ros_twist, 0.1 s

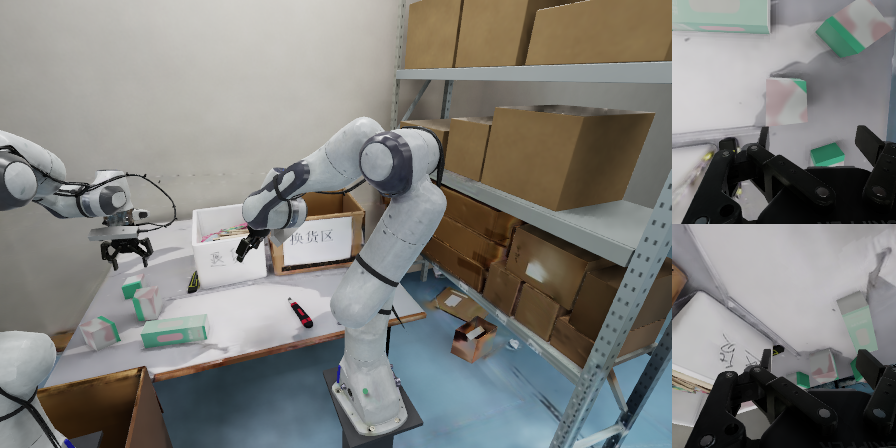R 401 -120 257, 29 37 -88, -79 61 0, 88. L 545 268 194, -9 2 -100, 8 100 1, 88. Camera -607 -98 808, 86 -29 -41, -32 -95 0

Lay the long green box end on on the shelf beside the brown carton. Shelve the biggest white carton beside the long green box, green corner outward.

right_twist: {linear: {x: -0.023, y: 0.117, z: -0.056}, angular: {x: 0.03, y: -0.02, z: 0.34}}
right_gripper: {position: 0.088}
left_twist: {linear: {x: 0.006, y: -0.045, z: -0.067}, angular: {x: 0.01, y: 0.17, z: -0.02}}
left_gripper: {position: 0.088}
